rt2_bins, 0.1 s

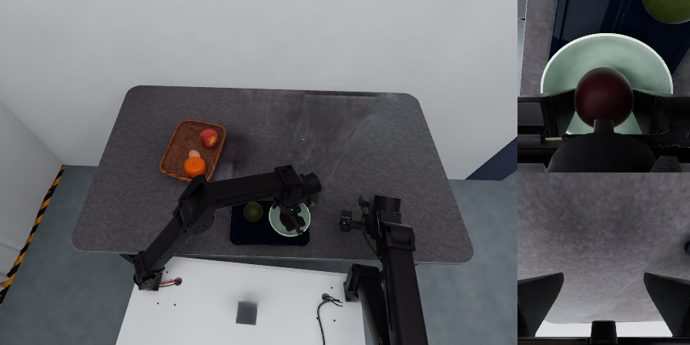R 185 -331 118, 51 -6 -86, 11 99 0, 88. L 211 -107 60, 1 -10 -100, 93 36 -2, 56. Camera -170 -16 946, 53 2 -85, 5 -100 1

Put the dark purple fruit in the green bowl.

0 128 128 128 128 128 128 0 128 128 126 128 128 128 121
